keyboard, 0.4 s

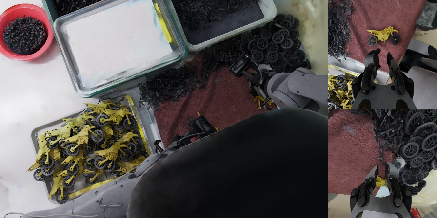R 295 909 230, -12 93 34, 66 -18 73, 18. L 86 867 29, 39 85 37, 66 2 -75, 17. Camera 944, 0 99 15, 100 0 0

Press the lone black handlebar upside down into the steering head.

R> a1 f3 w1 x1 L> a6 r14
